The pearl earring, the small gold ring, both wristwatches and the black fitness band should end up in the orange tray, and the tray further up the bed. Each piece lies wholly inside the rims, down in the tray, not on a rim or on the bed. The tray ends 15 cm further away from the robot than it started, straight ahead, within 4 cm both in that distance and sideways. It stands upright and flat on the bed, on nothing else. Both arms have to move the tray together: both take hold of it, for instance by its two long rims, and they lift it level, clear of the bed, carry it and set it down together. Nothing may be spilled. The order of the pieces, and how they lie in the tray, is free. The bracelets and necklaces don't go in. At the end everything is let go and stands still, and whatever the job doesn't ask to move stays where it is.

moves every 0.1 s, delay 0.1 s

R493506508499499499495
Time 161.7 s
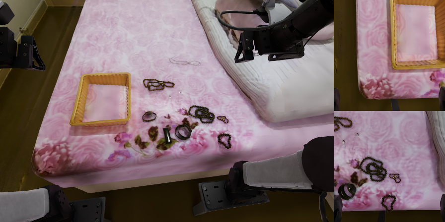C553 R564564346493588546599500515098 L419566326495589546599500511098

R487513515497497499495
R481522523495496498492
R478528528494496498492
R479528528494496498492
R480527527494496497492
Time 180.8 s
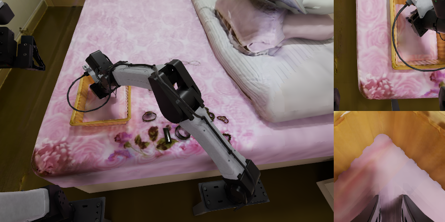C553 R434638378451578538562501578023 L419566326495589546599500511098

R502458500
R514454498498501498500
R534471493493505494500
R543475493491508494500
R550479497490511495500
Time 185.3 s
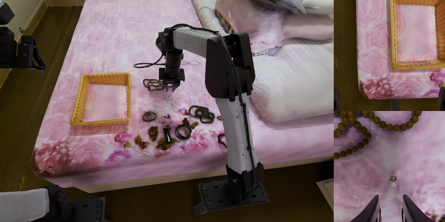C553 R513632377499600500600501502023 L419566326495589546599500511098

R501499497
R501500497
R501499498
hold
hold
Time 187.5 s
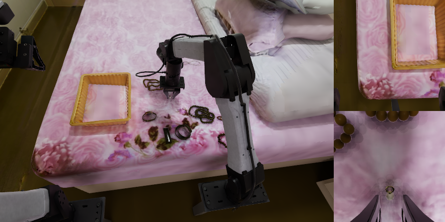C553 R514640375500600498600500502023 L419566326495589546599500511098

R499507503
R499507503
R500506502
R500506501
R501506499
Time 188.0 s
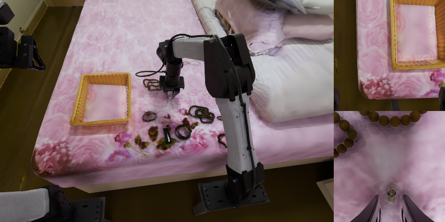C553 R513640376499600500600501502023 L419566326495589546599500511098

R501506499
R501506498
R501505498
R500503499
hold
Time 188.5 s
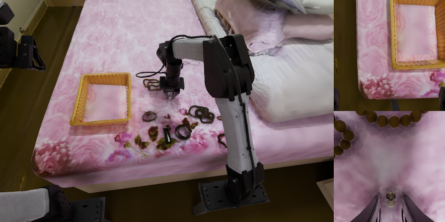C553 R514642376499600499600501502023 L419566326495589546599500511098

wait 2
R500501500499500500495
R500500500499500500495
R500500500499500499495
R500500500500500499495
R500500500500500499495
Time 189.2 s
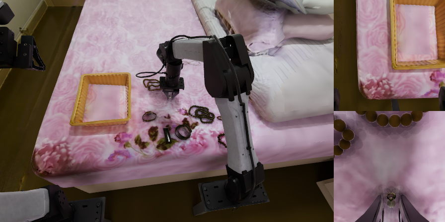C553 R513642376499600498600501502017 L419566326495589546599500511098

R500500499500500500495
R500500499500500500495
R500500499500500500495
R500501499500500500495
R500500500500500500495
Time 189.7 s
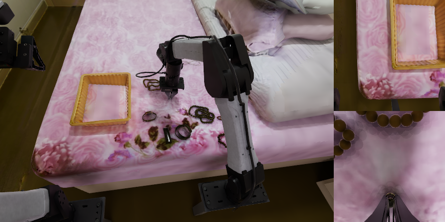C553 R513642376499600498600501502007 L419566326495589546599500511098

R500500499500500500495
R500501499500500500495
R500501499500500500495
R500500499500500500508
hold
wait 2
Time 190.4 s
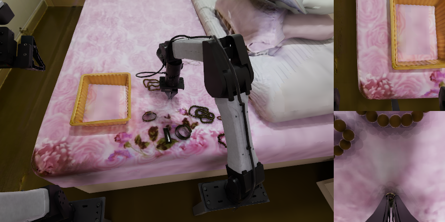C553 R513642376499600498600501502007 L419566326495589546599500511098

R503491500
R506481500
R501462500501498500500
R496443499502497501500
R481438502506495504500
R469442501509493506500
R461449495509491507500
R467458495507493506500
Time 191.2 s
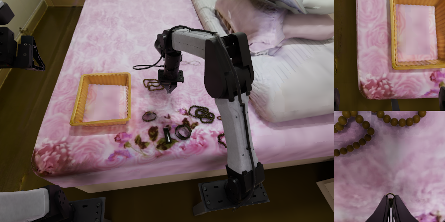C553 R510632376498600499600502504007 L419566326495589546599500511098

R464461498509493507500
R462462500510493508500
R455463500512492509500
R462465502511494509500
R458467503512493510500
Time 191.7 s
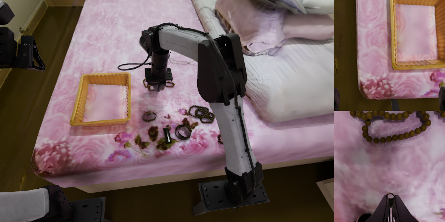C553 R497627372494600503599505515007 L419566326495589546599500511098

R456467505513493511500
R449466506515492512500
R457468507513493511500
R455471506513493511500
R454475506513492511500
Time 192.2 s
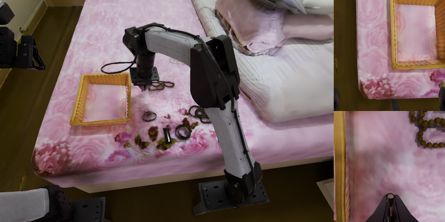C553 R482624370487599510596510526007 L419566326495589546599500511098

R448477506514491512500
R457479506512492511500
R454483505512492510500
R453487506512491510500
R447489507513490511500
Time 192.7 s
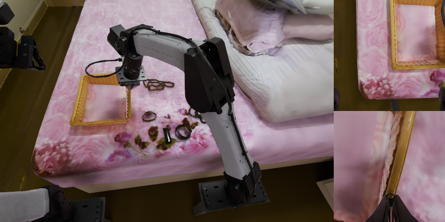C553 R469622369477596518592515535007 L419566326495589546599500511098

R455488506511491509500
R454488506512491509500
R452488507512491510500
R447489506513491511500
R456489506511492509500
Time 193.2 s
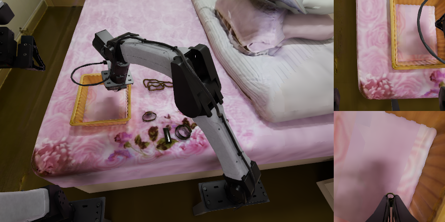C553 R454624368469592522587518546007 L419566326495589546599500511098

R457495505511492509500
R458498506512493509500
R457500508512493510500
R463496507511494509500
R470496508510495508500
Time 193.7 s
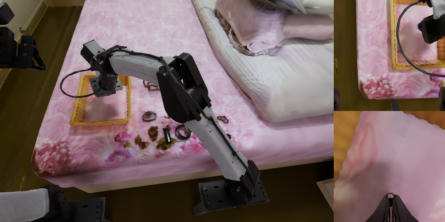C553 R442631366463590525582519554007 L419566326495589546599500511098

R476494510509497508500
R479495510509498507500
R482500508508498506500
R486504505506497504500
R487504504505497503500
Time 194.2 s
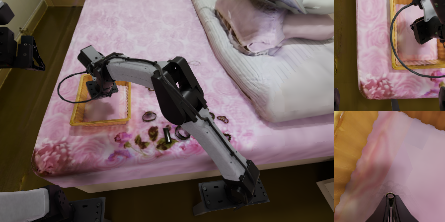C553 R437634367458587528580520557007 L419566326495589546599500511098

R488502505505498504500
R488500504505498504500
R489499504505498504500
R489498504505498504500
R489496504505498504500
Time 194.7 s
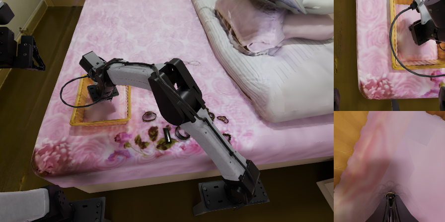C553 R437638367458586528579520557007 L419566326495589546599500511098

R489494504505498503500
R489492504505498503500
R489491504505498503500
R489491504505499503500
R489491504504499503500
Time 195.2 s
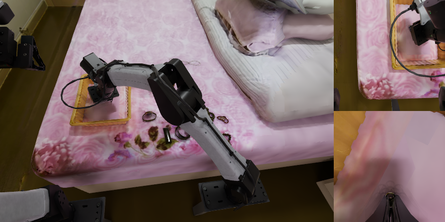C553 R437640367458586528579520558007 L419566326495589546599500511098

R490491503504499503500
R492491504503499503500
R495492504502500502500
R497493504
R499495503
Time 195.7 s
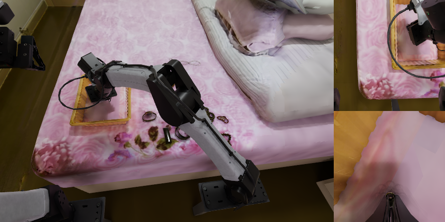C553 R434638367456584530578520559007 L419566326495589546599500511098

hold
R502502499
R502501500
R502501500
R502501499
R502501500
R502501499
R502501499
R502501500
R502501499
R501501499
R501501499500500500516
R501501500500500500516
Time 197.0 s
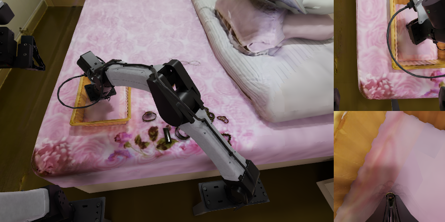C553 R434637368455584531578520559009 L419566326495589546599500511098

R501501500500500500509
hold
hold
hold
R496485502
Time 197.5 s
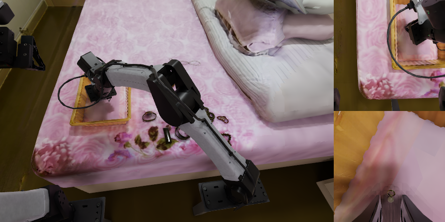C553 R434638367456584530578520559022 L419566326495589546599500511098

R492471503
R506455498501499501500
R523448491501498500500
R541461482499495496514
R541457481501491497514
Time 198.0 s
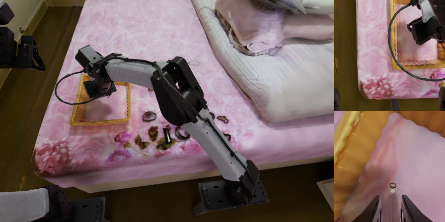C553 R437631365458586529578518560025 L419566326495589546599500511098

R538456486502489500508
R528465492502490501500
R528473490502489500512
R530478487502486499511
R537479482501484497506
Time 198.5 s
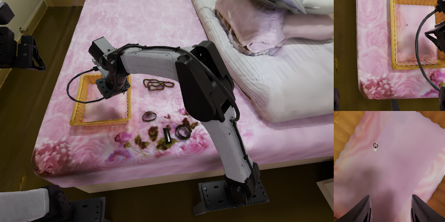C553 R451623361460588526574514566041 L419566326495589546599500511098

R527475488502487500500
R527473488502486500512
R530477485501484498512
R538481480500482496506
R530483484500486497500
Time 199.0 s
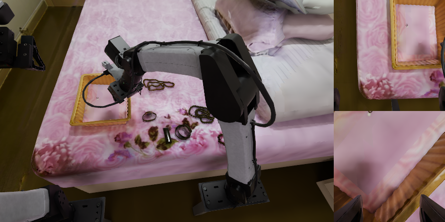C553 R466621355463591519563510577057 L419566326495589546599500511098

R532483483500485497511
R533484481500483497511
R540486477499481495506
R543485477500480495511
R543486477500480495511
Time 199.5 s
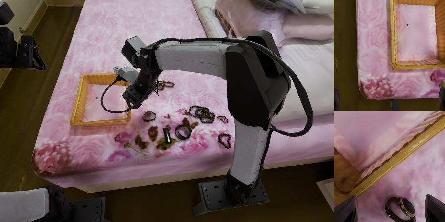C553 R480619349468594513550506587070 L419566326495589546599500511098

R543488475499480494506
R544490475499480494510
R544491475498480494509
R545492474498480494505
R532492479498484496500
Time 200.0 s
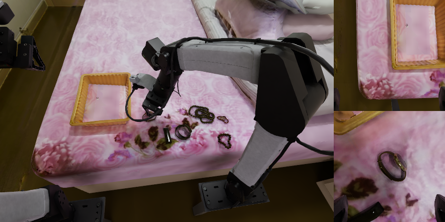C553 R497618342475597507531501595087 L419566326495589546599500511098

R532494478498484497500
R534496477498484496500
R542498475498484495500
R533495479498487497500
R530498481498487497500
